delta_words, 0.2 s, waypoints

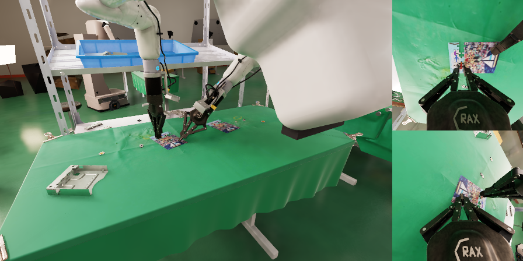R -63 366 743, -64 71 -31, -76 -50 42, 0. L -161 363 776, 1 100 2, 66 0 -75, 12. Camera 381, 0 40 92, 100 0 0

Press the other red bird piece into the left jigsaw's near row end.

R right 0 tipaway 0 L right 2 away 2 tipaway 0 close 7
